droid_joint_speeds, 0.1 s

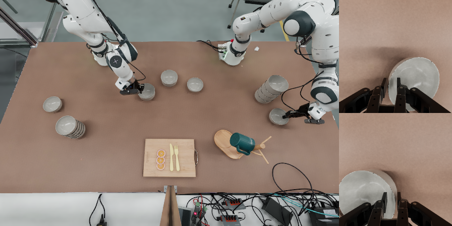R joints 9 9 30 -151 11 165 28, 329 -225 47, -2 16 -99, 2 -99 -16, 24. L joints 18 34 16 -106 -28 127 51, 522 816 35, 0 -28 -96, 2 -96 28, 25. Camera 875 6 1047, -35 0 -94, 0 100 0

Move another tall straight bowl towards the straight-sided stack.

[0.01, 0.00, 0.00, 0.00, -0.01, 0.00, -0.01, 0.54, 0.00, -0.01, 0.00, -0.01, 0.00, 0.01, 0.00, 1.00]
